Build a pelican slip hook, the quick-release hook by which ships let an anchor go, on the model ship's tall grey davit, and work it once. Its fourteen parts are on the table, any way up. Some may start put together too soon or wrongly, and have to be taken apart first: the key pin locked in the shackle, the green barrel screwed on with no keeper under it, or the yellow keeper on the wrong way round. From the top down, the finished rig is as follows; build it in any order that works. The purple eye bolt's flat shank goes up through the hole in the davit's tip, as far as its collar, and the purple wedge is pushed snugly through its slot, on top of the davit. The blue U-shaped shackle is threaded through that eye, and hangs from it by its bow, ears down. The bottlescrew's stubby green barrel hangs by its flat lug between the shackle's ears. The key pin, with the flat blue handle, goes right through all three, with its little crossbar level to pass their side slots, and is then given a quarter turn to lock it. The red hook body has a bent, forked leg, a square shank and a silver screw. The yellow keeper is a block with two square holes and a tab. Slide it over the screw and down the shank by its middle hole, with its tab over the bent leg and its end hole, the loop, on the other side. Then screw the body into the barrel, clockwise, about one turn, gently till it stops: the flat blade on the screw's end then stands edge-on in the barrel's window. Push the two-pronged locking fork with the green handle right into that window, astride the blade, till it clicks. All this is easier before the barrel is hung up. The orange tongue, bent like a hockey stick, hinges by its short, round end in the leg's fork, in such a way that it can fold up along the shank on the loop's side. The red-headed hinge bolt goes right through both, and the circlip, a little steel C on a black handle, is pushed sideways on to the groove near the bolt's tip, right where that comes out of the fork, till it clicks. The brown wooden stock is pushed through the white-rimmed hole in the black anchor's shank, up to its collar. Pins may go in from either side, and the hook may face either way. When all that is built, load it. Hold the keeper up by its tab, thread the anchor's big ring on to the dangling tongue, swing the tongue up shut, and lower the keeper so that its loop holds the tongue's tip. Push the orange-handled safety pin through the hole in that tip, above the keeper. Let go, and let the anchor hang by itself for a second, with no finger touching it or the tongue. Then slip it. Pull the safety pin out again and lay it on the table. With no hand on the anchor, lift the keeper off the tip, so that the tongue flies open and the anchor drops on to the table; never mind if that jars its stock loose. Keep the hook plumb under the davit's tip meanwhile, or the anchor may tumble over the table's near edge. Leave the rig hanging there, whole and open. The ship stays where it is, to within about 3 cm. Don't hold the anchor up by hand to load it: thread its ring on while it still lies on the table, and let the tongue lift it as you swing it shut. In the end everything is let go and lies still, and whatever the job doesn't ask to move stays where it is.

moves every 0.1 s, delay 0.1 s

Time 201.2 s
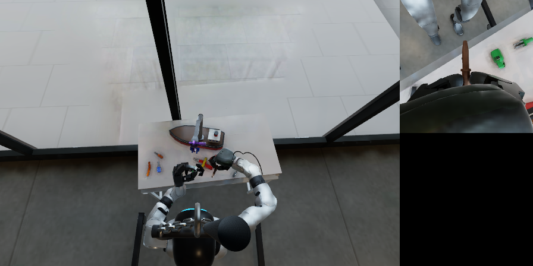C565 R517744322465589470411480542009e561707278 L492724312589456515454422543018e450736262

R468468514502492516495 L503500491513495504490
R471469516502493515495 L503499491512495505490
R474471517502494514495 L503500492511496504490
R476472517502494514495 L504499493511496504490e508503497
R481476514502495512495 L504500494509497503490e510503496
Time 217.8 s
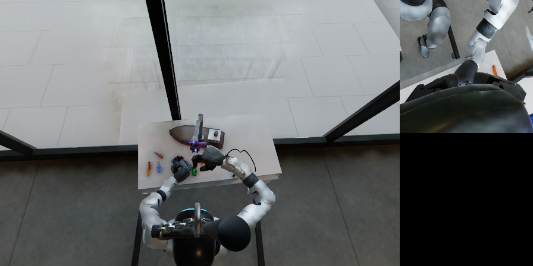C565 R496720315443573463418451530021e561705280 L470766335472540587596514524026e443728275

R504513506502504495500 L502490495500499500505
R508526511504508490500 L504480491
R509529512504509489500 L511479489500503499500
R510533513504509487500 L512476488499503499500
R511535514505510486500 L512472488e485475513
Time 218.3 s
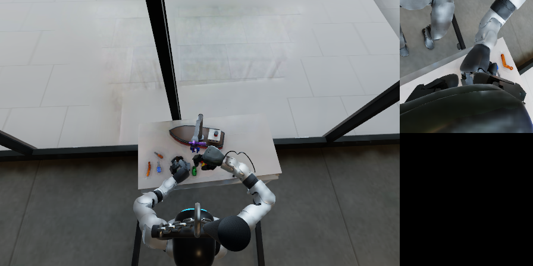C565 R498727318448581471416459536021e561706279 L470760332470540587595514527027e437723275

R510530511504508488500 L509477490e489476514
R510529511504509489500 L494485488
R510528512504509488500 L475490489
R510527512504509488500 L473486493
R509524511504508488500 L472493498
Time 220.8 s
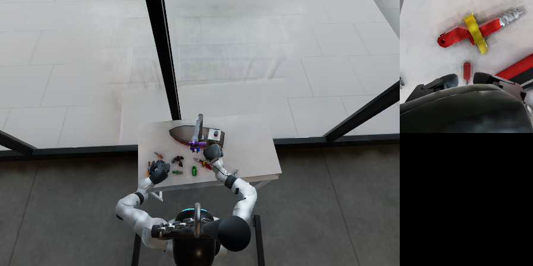C565 R517763342519598511437504577021e546717286 L443754330472541587596513525027e425713272

R503506500501500496500
R502504500501499497500
R501503499
R500502499
R499502499
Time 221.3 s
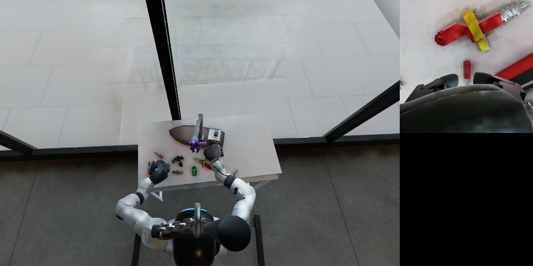C565 R518764343521597511438505578021e545717286 L443754330472541587596513525027e425713272

R499502499
R500502499
hold
hold
hold
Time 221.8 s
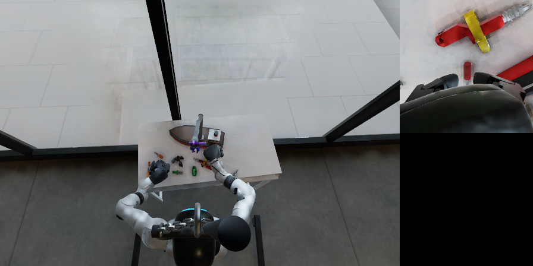C565 R518765342522597512437505577021e545718286 L443754330472541587596513525027e425713272

hold
R500505500
R500509500
R502512500
R502511500
R501509500
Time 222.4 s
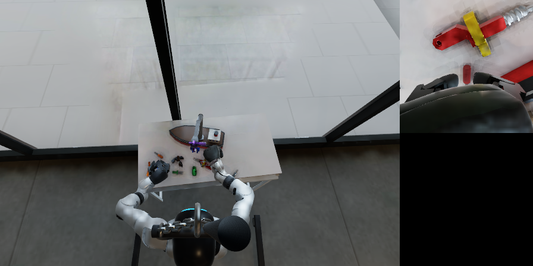C565 R518768343523597513436505577021e544719285 L443754330472541587596513525027e425713272

R501507500
R501507499
R501506499499501501496
R501506499
R500506499499500500490
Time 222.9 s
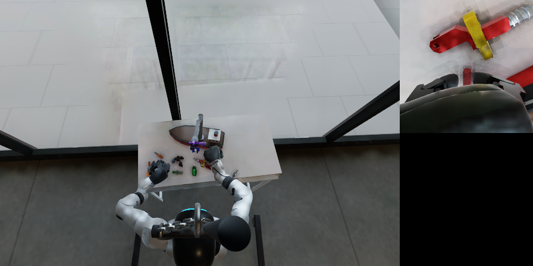C565 R519770343523597513437504577021e543720285 L443754330472541587596513525027e425713272

R500506499499500500491
R500505499499500500483
R500503499499500501486
R500502499499500501494
R500502499499500501494
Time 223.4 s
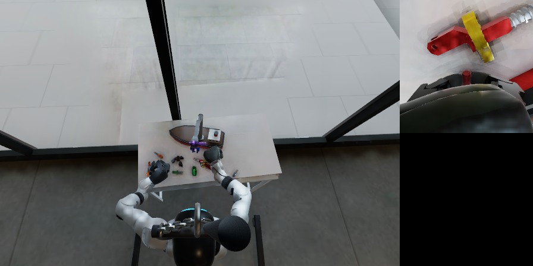C565 R519771343523596513436504577011e542720285 L443754330472541587596513525027e425713272

R501501499499501500494
R501502499
R501501499
hold
hold
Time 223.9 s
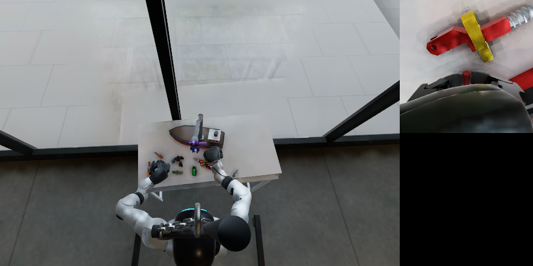C565 R519771343523596514436504577010e543720285 L443754330472541587596513525027e425713272

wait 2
R500487499
R500472498
R498469493501490501494
R499471490503483501494
R495482484502477501494
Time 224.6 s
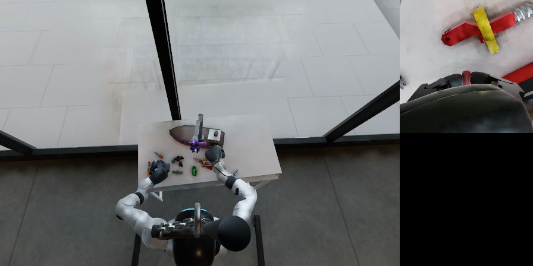C565 R521765341523597511434507575010e548716285 L443754330472541587596513525027e425713272

R491487483502476502494
R496491483502477502494
R495494482502476502494
R499496483502477501494
R496498482502476502494
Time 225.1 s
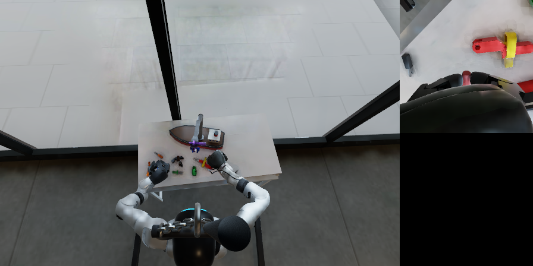C565 R522761333518597517414507550010e558710281 L443754330472541587596513525027e425713272

R499500482502477501494
R498502481501477501494
R499508483501478501494
R500511486501481501494
R502511491502486501494
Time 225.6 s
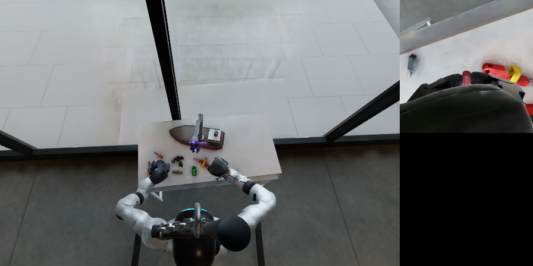C565 R522764324510597522402505520010e562706278 L443754330472541587596513525027e425713272

R502511494501492501494
R500510498501496501494
R500508501
R500504502
R501503503
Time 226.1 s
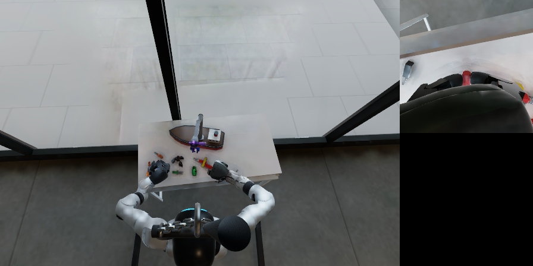C565 R522768322507597523401505511010e561708278 L443754330472541587596513525027e425713272

R500504503
R500506503
R500506502
R500503502
R500500502
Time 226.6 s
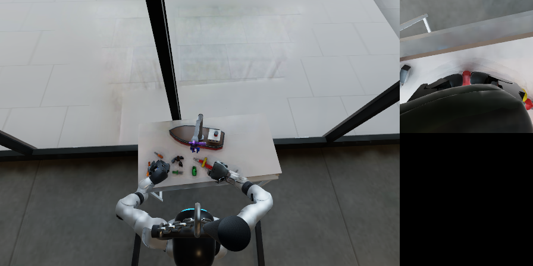C565 R522771322507597523401505511010e560710279 L443754330472541587596513525027e425713272

hold
hold
R500499501501500500514
R500499501501500500510
R500499501501500500506
hold
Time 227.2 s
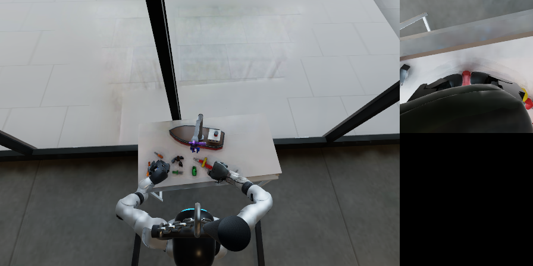C565 R522771322507597524401505511011e560710279 L443754330472541587596513525027e425713272

hold
hold
R499497501500500500515
R500495501500500500515
R500496500500500500512
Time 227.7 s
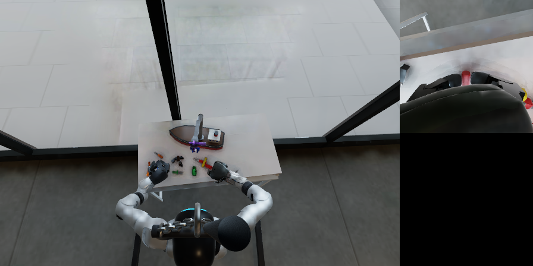C565 R522771322507597524401505511015e560710278 L443754330472541587596513525027e425713272

R500497501501500500509
R500497502501500501507
R501498503501501500506
R501498502500501500505
R500498502500500500505
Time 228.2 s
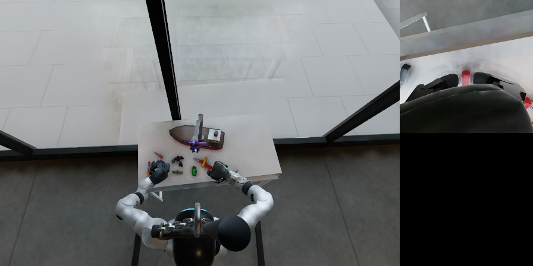C565 R522771322507597524401505510021e560710278 L443754330472541587596513525027e425713272

R500499501
hold
hold
hold
R500485499
R500471497500501501500
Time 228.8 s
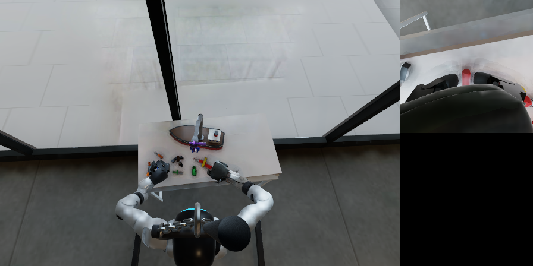C565 R523769323508597525401505510021e561708277 L443754330472541587596513525027e425713272

R506468494497507504500
R512474491494512507500
R521483493492517508500
R523489493492518509500
R524495493492518509500
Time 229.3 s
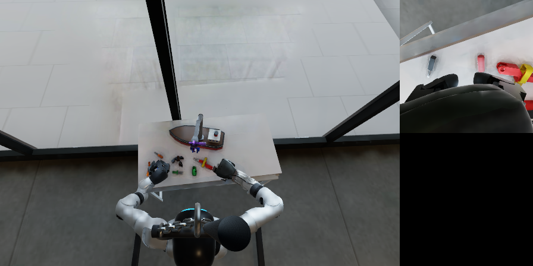C565 R530759321506598519403501526021e567701273 L443754330472541587596513525027e425713272

R524498493492518509500
R523501494493517509500
R523503496494516507500
R518504497495513505500
R513507498496509504500
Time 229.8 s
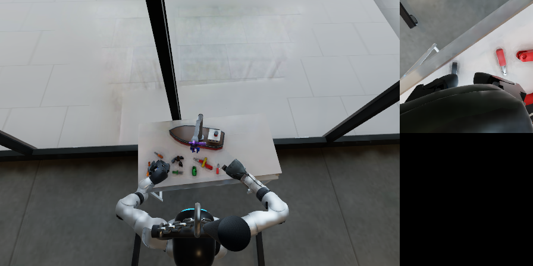C565 R541759318498600507414495551021e569698268 L443754330472541587596513525027e425713272

R509510499497506503500
R508511499498505502500
R505511498498504502500
R504511497498503501500
R505511497498503501500
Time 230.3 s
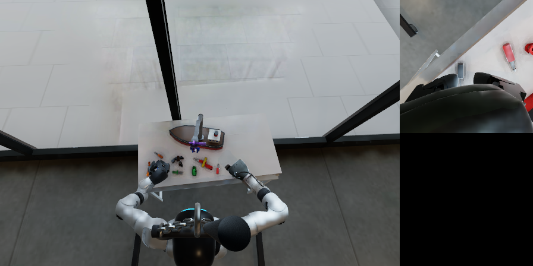C565 R543762319495600506418493556021e569700268 L443754330472541587596513525027e425713272

R505511497498503501500
R504510497498503501500
R502507497498502501500
R502505497
R501504497
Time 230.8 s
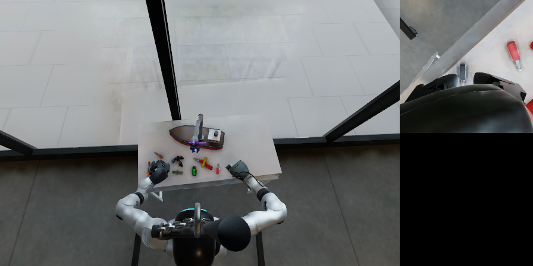C565 R545764319494600505419492558021e569701269 L443754330472541587596513525027e425713272

R501504496
R500504496
R500503496
R500502498
R500502498
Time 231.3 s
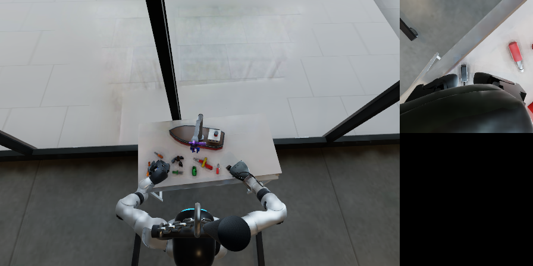C565 R545764318494600505419493559021e569702268 L443754330472541587596513525027e425713272

hold
hold
hold
hold
R500504501
R500509501
